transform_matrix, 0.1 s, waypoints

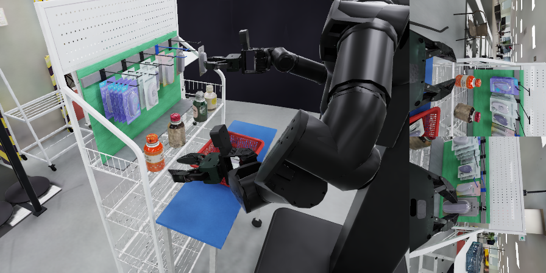R 549 -196 245, 99 11 -11, 11 -99 -1, 37. L 416 315 86, 96 0 -29, 0 -100 0, 54. Camera 50 872 618, 36 -76 -54, -91 -42 0
right matrix: 0.113 0.112 0.987 0.549 0.000 -0.994 0.112 -0.196 0.994 -0.012 -0.113 0.245; gripper: 0.037
left matrix: 0.294 0.002 0.956 0.416 0.002 -1.000 0.002 0.315 0.956 0.001 -0.294 0.086; gripper: 0.054

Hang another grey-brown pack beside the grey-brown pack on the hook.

right matrix: 0.111 0.112 0.987 0.553 -0.003 -0.994 0.113 -0.195 0.994 -0.016 -0.110 0.246; gripper: 0.022
left matrix: 0.296 0.002 0.955 0.417 0.001 -1.000 0.002 0.315 0.955 0.001 -0.296 0.087; gripper: 0.055
